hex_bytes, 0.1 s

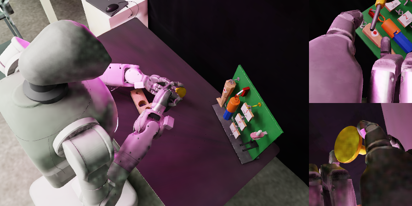R 121 942 610, 87 30 40, -3 83 -56, 49, tips -53 -67 201, -51 -129 200, -26 -78 97, -6 -81 91, 13 -87 80. L 85 991 680, 51 -61 -61, 60 76 -25, 43, tips -53 72 195, -53 125 195, -28 80 95, -8 83 91, 11 89 81. Camera 1156, 0 86 51, 100 0 0

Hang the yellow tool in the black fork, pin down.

8128067FA800800800F8F8008008008008008008008008008008008008008008007F97FC7F6800800800858800800800800800800800800800800800800800800800
